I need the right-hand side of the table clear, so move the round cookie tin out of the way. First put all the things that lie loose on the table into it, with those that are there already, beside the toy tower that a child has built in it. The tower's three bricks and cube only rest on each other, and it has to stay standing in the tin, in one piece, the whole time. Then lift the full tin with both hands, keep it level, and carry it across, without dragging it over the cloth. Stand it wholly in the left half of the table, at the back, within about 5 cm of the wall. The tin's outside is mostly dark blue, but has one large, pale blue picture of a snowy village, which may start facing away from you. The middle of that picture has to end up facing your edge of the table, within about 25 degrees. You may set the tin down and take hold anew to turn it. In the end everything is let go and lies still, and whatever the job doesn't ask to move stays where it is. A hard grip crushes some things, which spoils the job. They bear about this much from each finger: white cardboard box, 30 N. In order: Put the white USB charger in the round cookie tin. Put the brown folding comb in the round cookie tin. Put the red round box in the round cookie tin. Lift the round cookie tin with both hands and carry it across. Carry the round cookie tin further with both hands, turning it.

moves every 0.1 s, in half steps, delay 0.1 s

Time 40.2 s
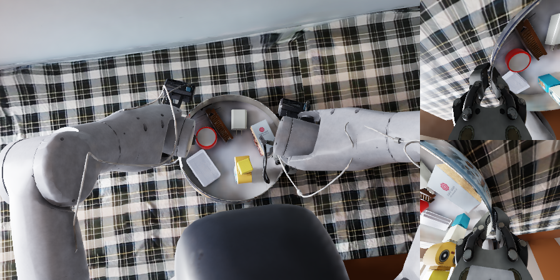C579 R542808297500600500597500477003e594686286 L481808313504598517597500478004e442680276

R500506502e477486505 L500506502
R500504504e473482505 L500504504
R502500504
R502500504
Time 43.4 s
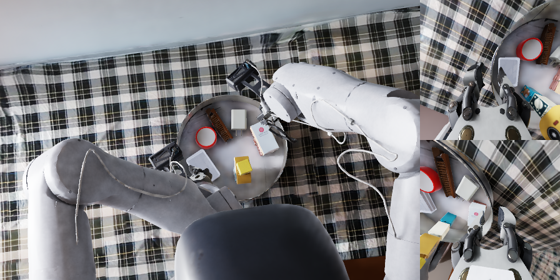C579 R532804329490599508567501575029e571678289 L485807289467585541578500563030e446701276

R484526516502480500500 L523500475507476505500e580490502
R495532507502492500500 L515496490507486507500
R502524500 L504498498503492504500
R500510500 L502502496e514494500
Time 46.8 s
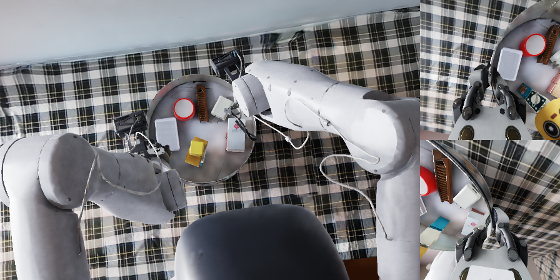C579 R517802329497599512594499534003e563683289 L458800314489582556598498522003e441674274

R438496495502540502498 L419496583502540504497
R434498492502540502498 L423496583502540504497
R432498492502538502498 L425496584502538504497e463504493
R429498491502538502498 L432498580502538502497e462514495
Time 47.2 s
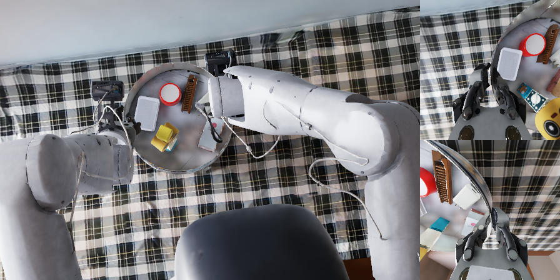C579 R508802327500599513600499508003e559687289 L446800328503582557600499495003e436672273

R427498489502538502498 L436500579502538502497
R431500490502534504498 L443502570502534504497
R434502492502530504498e445520485 L450506562500532502497
R445506491500524502498e444512483 L460510548500524502497
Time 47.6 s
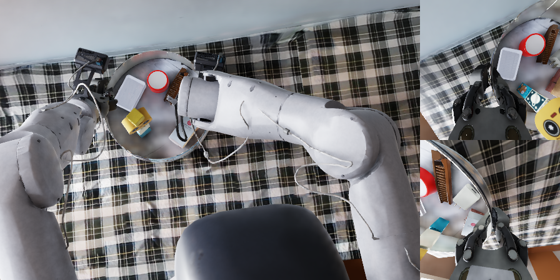C579 R496803325503599513598500481003e552694288 L437800342519582554595498469004e431677273

R456508499502516500498 L467512538502518502497
R472512499502510500498 L481514524502512502497
R480514498502506502498 L484518512500506502497
R486514498e477504491 L489518505
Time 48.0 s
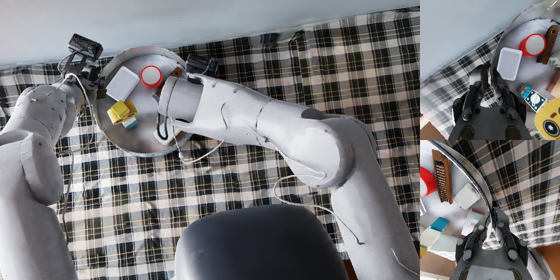C579 R491805324505599513596499472003e545697285 L434803348524582553592499461004e430684274

R490514499e477500491 L492516503
R496510502 L494514501
R496510503 L496512503
R496510502 L494512501
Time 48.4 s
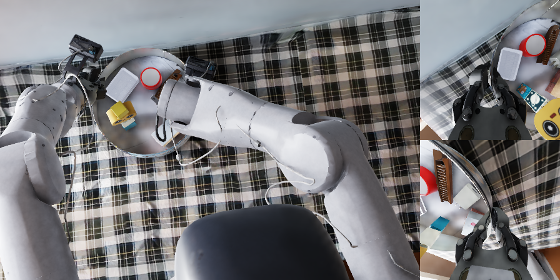C579 R490808324504599513596500472003e542698284 L433806348524582552592499461004e430687274

R496508502 L496510502
R496504502 L496506502
R496502502 L496502503
R496502502e489496495 L496502502
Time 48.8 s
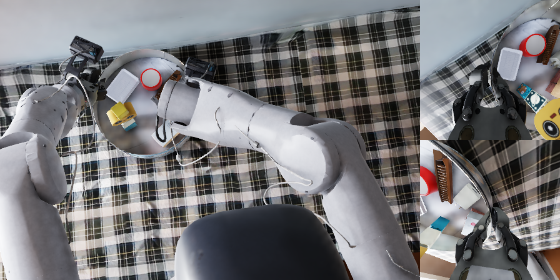C579 R490809324504599513596500472003e542698284 L433807348524582552592499461003e430688274

R496502502e491496495 L496500502
L496500502
L496500502
hold
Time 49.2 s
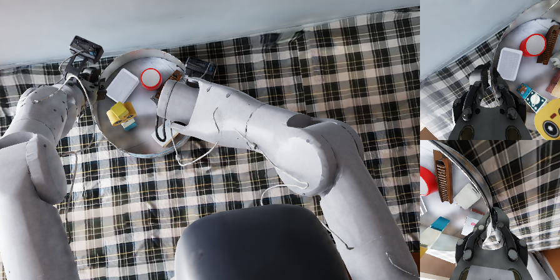C579 R490809324504599513596500472003e541698284 L433807348523582552592499461003e430688274

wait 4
R498500500500500500528 L498500500500500502527
R498500500500500500528 L498502500500500502527
R496500498500500500521 L502500498500502500521
R494500497500498502505 L506500499500502498505
R494500497 L506500499
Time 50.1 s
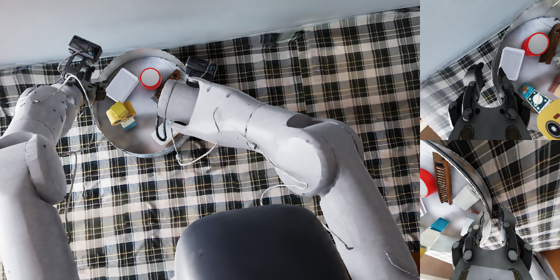C579 R490809325504599514596500472030e541698284 L432807348523582553592500460029e430688274

R498500496 L504500498
hold
R498478500 L504480500
R500458502 L502460500
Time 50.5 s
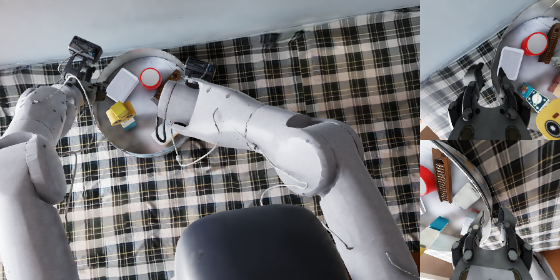C579 R490808324504599513596500472030e542695284 L432806347523582552592499460029e429686274

R511430495 L486430500
R522414487 L468412496
R526428483 L458428495
R528452481e517432494 L458452495
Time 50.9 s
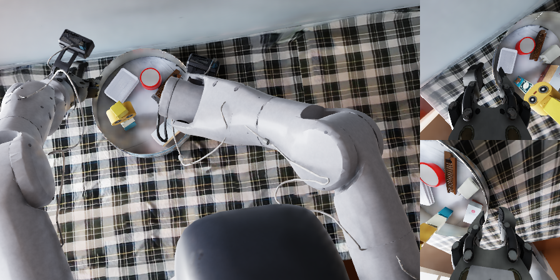C579 R493794322504599514596500472030e546685285 L428792347523582553592500460029e428677272

R518478486e503460492 L477480493
R512490501 L490490501
hold
hold
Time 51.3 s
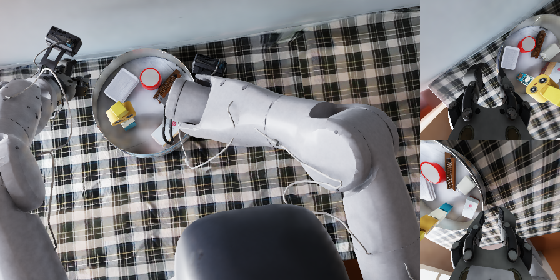C579 R495792320503599514596501472030e547679284 L425790346523582552592500460029e426673270

hold
hold
hold
hold
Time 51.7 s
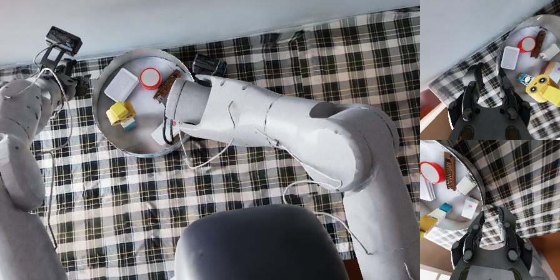C579 R495792320504599514596500472030e547679284 L425789346523582552592500460029e426673270

hold
hold
hold
hold
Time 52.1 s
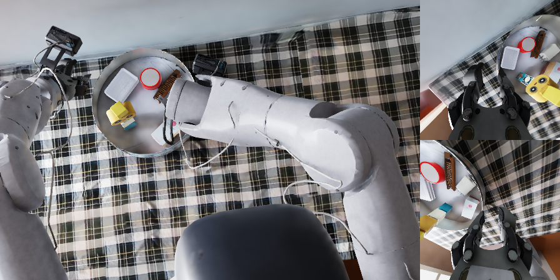C579 R495792320504599514596500472030e547679284 L425789346523582552592500460029e426673270

hold
hold
hold
hold
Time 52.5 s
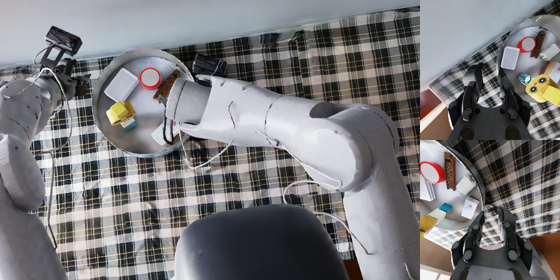C579 R495792320504599514596500472030e547679284 L425789346523582553592500460029e426673270

done
